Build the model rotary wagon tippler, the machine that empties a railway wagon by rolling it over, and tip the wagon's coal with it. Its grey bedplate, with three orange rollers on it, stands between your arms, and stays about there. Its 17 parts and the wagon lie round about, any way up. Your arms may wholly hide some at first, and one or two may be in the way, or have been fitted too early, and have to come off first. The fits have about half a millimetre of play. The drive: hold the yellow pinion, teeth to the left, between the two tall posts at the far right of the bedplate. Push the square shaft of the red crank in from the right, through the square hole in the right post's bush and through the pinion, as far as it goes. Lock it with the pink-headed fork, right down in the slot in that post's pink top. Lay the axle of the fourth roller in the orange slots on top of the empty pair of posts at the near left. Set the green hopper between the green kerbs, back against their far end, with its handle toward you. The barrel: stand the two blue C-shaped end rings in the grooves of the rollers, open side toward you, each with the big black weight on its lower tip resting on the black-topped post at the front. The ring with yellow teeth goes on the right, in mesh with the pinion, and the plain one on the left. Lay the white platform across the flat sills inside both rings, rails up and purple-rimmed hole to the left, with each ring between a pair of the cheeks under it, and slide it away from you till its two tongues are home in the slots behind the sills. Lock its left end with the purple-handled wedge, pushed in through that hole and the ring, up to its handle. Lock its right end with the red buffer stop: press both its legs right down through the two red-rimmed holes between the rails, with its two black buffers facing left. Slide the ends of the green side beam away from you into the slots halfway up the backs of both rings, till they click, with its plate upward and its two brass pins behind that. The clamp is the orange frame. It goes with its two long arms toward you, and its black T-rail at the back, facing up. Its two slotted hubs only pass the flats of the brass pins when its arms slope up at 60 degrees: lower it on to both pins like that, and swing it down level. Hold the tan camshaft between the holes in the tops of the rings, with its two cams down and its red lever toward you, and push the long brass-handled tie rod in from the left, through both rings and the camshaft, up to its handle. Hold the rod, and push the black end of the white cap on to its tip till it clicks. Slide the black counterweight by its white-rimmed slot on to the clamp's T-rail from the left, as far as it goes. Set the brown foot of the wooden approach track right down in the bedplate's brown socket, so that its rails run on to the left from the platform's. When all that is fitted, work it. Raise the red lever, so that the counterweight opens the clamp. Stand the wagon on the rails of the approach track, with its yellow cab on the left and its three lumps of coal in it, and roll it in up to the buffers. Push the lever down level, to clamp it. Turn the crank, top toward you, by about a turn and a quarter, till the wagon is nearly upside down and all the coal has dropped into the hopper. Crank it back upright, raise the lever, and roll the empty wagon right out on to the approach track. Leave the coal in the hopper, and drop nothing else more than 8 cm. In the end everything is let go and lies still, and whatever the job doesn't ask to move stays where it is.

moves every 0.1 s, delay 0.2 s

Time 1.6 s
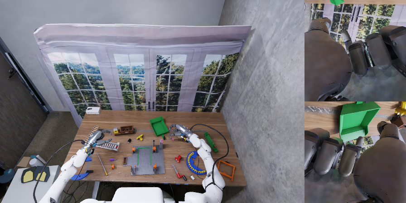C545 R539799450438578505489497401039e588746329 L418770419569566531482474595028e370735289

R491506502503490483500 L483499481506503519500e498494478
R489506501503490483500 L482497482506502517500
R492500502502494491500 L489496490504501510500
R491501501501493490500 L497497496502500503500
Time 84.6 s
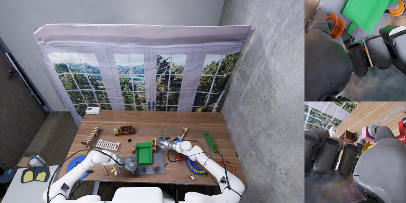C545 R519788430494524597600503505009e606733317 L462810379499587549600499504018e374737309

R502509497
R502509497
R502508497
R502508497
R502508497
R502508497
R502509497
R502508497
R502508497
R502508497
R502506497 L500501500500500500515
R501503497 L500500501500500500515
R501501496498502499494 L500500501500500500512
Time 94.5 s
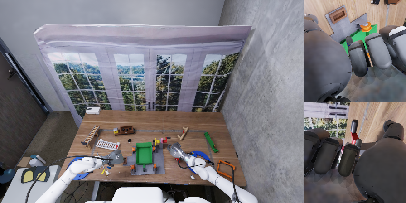C545 R547801416520548586583539459058e614728297 L433790380470587539579500561068e367728280

R521497501496514513500e500503488 L468499504500480500500
R520495501496514513500e500504487 L469499504500481500500
R521496501496515513500 L468500505499481500500
R521496501496515513500 L469499505499480500500
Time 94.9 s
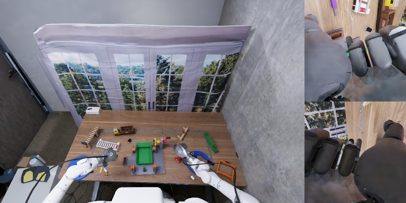C545 R557803414528559576565547440058e615727294 L419789383461587529559499581068e369733272

R519495501496514513500 L469500505500480500500
R520495502496515512500 L470501504500481499500
R520495502496515512500e499505488 L469502505500481500500
R519495502495515512500e498508486 L469503505499481500500
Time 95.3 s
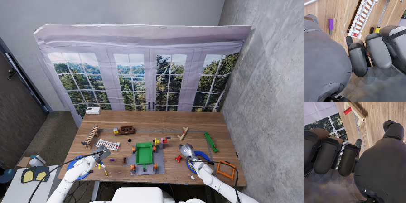C545 R568806413532571563541549423058e615726290 L406789385454587517534499594068e372737268

R522495502495515512500 L470503506499481500500
R522494503496515512500 L468503506500481500500
R522495503495516511500e497510487 L469504506500481500500e508514507
R521495503495516511500e495515485 L469505506499480500500e507514511
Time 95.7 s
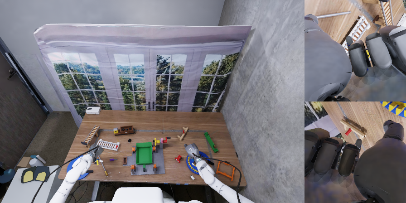C545 R577808412532582548516545412058e615727286 L392790388451587503506500600068e374741268

R522494503495515512500 L470505507500480499500
R525494504495515512500 L470505507500481499500
R525495505495516511500e495514492 L470507506499481500500
R524496504494516511500e493517493 L469507507499480500500
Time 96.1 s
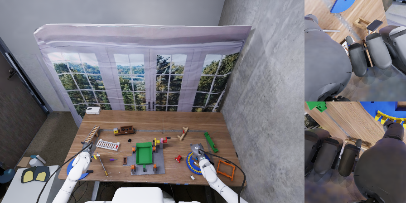C545 R587810410527591531491535407058e614730282 L379791390452587489478500598068e376746272

R523494505494516512500 L470509507500481500500
R525491507495516511500 L470509507500481500500
R526493506495516511500 L470511506499480499500
R525495505495515511500 L469511507499480499500e501501527
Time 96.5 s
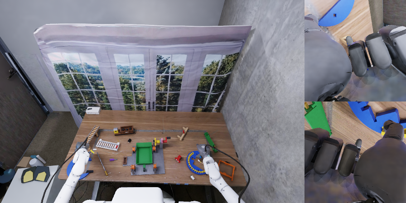C545 R596813409518597514467519408058e612734281 L365793393456587477452499588068e378749280

R526494506495515511500 L469513507500481500500e501500528
R526494506494516511500 L468514507499481501500
R516492507498510507500 L471518506499481499500
R505490509502504503500 L474518506500483499500
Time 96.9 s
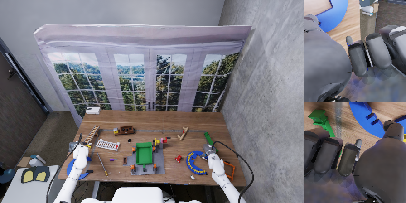C545 R606815408504600499447502415058e611736282 L352797396465587465429499571068e380751291

R499493507 L481514503499488500500
R500493506 L488515501499492500500
R499494505 L492516501500494500500
R499494505 L494516501500495499500
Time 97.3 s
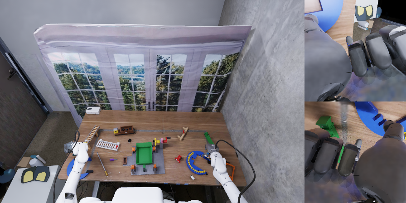C545 R609814409500600498443498418058e611737284 L342803398473587459416500555068e384753300

R499494504 L495512501499496499500e501498508
R499496503 L495509501e499497507
R499498501 L495508501500498501500
L496508500
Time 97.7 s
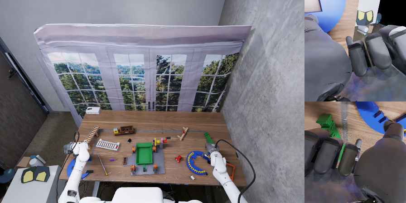C545 R609813410500600499442499419058e611737284 L340809398476587456413501549068e386754304

L497507501500498500500
L497507501500497500500
L497505501
L499503500
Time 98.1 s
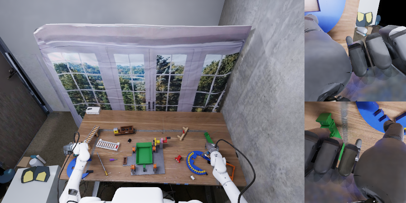C545 R609812410500600499442499419058e611737284 L338812398477587456412500547068e386754305

hold
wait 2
R499511501500499500500 L499511497500499500500
R498520502499498500500 L497520494499498501500
R498523500 L498521492
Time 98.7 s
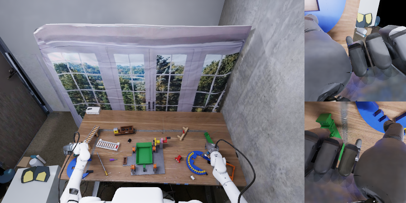C545 R609813410500600500442499419058e611738284 L337813399477587456411500546068e387755306

R500517501 L498517493499498500500
R500514501500499500500 L497513494
R500512500 L497512494
R500510500 L498510495
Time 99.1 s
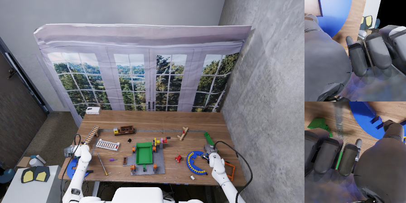C545 R608820410499600499443499418058e609740286 L337820397478586455410500543068e389757306

R500506500 L499507495
R500506500 L499506495
R501507500 L498507495
R501508500 L498508494
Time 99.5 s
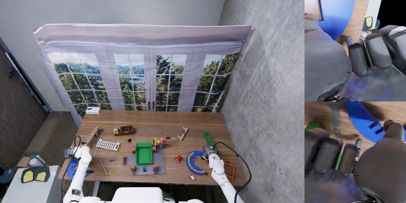C545 R608823410499600499444499417058e609742286 L336823396478586455410499543068e390757306

R501508500 L498509494
R500505500 L498506495
R500503500500499500460 L499503496499499500460
R501502500500499500460 L499502498499500501460
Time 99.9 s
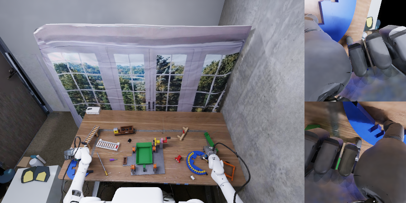C545 R608826410499600499444499417058e608743287 L335825395478586455410499543068e390758305

R502502499499500500465 L500501498500500500460
R502502499499500500465 L501501499500500500460
R501502499499500500465 L500501498500500500460
R501502498
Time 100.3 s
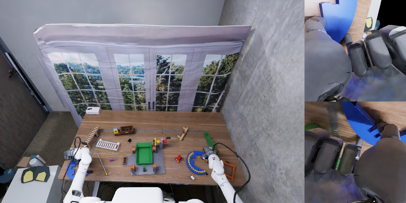C545 R607826411499600499444499417038e608743287 L335825394477586454410499543046e390758305

R501502498
R501502498
R501502498
R501501499
R501501499
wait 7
R500495499 L500495500
R500489499 L500488500
R499483501 L500483502
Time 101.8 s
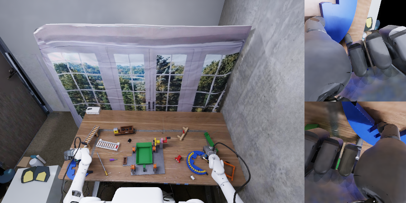C545 R608826411499600498444498417038e608742287 L335825394477586454410499543046e390758305

R497478505 L499478506
R497480508503499500490 L499484506
R497486508503499500490 L499491505
R497491507 L499495504
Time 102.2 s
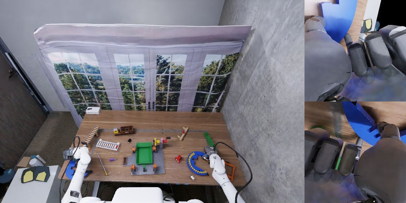C545 R609823408499600496444496417038e609740286 L335821393478586453410500543046e388757304

R497490507 L499495504
R497490508503499500490 L499495505
R497492506 L499495505
R498496503 L499495504
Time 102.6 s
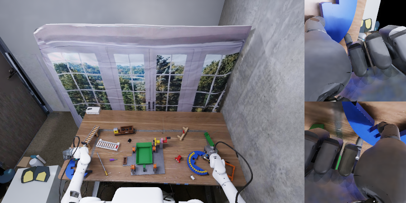C545 R608822409499600497444497417038e609740286 L335821393478586453410500543046e388757304

R499497502 L499496504
L499497503
L500499501
L500500500
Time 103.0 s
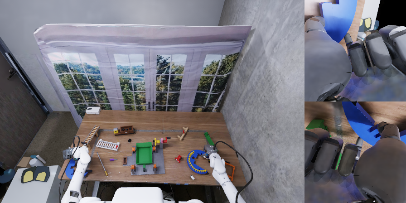C545 R608820410499600498444498417038e610740286 L335820393478586454410500543046e388757304

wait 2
R512495499498502503490 L512491501503503497490
R524489497496504507490 L524482503507507494490
R525490499497504505490 L518487502506505495490
R509492498496505507490 L520490501506506495490
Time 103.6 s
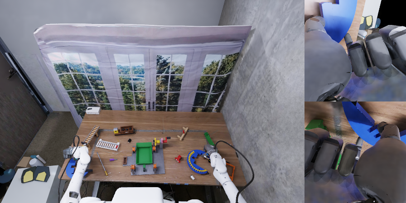C545 R609819410495600496444494417038e610739286 L338817394478588458411500546046e387756301

R493495495493507512490 L529489502508509492490
R495494497495506509490 L524491501507507494490
R490492499495505510490 L522489501508506494490
R483493496493507513490 L530489502509509492490e497499474
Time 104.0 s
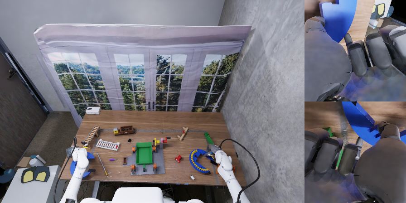C545 R612816408483598490439481423038e611737287 L348812396482593469416503555046e385757292

R485494498495506510490 L525491501507507494490e497498479
R482493498496505510490 L523490501507507494490
R476492496494506513490 L529488502509509492490
R480494497495505510490 L523491500507507494490
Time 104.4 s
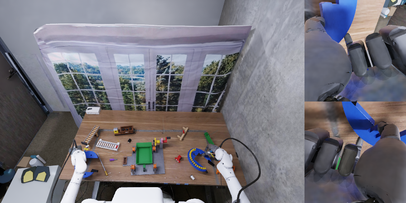C545 R606814406468593484437466430038e610738289 L358808397489598481423503563046e385757284

R478492499495505510490 L523490500507506494490
R472493496493507513490 L530488503509508492490
R475494497495505510490 L525491501507507494490
R474494497495504510490 L523491501508507494490
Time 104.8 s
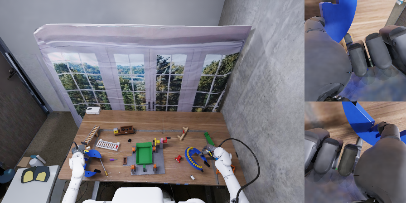C545 R598811404452586479438451439038e609740291 L369803399497600494431502572046e386758277

R469494495493506513490 L529488502510508492490
R473495497495504511490 L523491500507506493490
R472494497495504511490 L522491501507507494490
R468493495493506513490 L528488503509509492490
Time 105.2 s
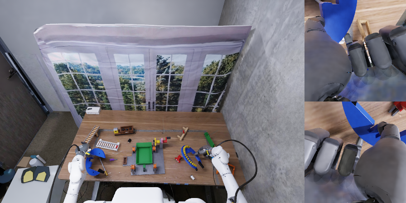C545 R588809403438575477442437448038e608742293 L379799400506600506439499579046e389759270

R471494496494505510490 L524492500506507493490
R471494497495505510490 L522491501506506494490
R465493496494505512490 L527489503509508493490
R468494495494504511490 L525491501508507494490
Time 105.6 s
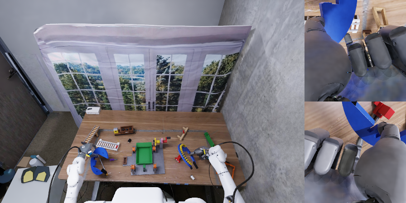C545 R578807401427564477448425458038e606745295 L389795401516598515447496585046e392760266

R469493496495504511490 L522493500506506494490
R465493496494505512490 L526491502507507492490
R465494496494505511490e493508505 L525491502507507493490
R466493496495505511490 L523493501507507493490
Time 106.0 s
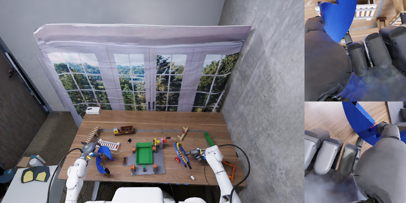C545 R566805399416550478458415469038e603748297 L400790403527593524456490589046e394761263

R464493495494505512490 L525492502508507493490
R463493495494504512490 L524492502507507493490
R463492497495504511490 L525493502507507493490e499500501
R462492497495505511490 L525491503507507493490e499500503
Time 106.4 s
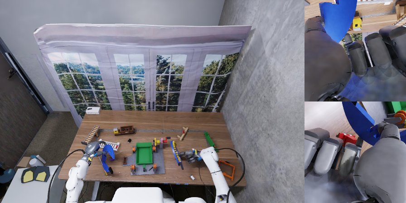C545 R552803397408535481469407480038e598753299 L410786404538588531465483592046e396762263

R460492496495505511490 L527492502507508493490
R474494498497503507490 L518495502505505495490
R476494497497502506490 L516494503505504495490
R469495496495503508490 L521491503506506493490
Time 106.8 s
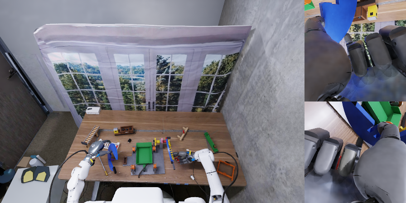C545 R538801395403521486481403488038e593758300 L419782405548581535472477593046e396762264

R463496494494504510490 L526490503507508492490
R475499497496503506490 L518494502505505495490
R473498496497502506490 L517494503505504495490
R467498496496502506490e491507501 L522491503506506494490
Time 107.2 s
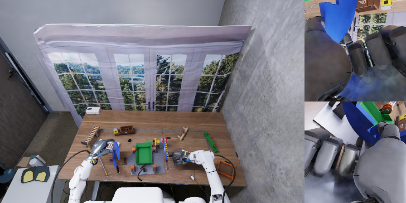C545 R527799395401510490490401494038e593758300 L427779406556574537478471593046e396764267

R459496494496502508490e487510501 L526489503507507493490
R472498497497502505490 L518492503505505495490
R474505500498501504490 L522491503506506493490
R470511503498500503490e495502505 L529487504509509491490
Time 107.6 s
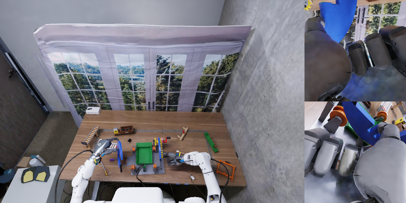C545 R516798394400503494497400498038e590760301 L434776407564567538483464592046e398765271

R473509502499500503490e502497506 L526490504507507493490
R487517502 L525490505507507493490
R496526506 L530488504509509491490
R497522505e508492509 L526490504507507493490
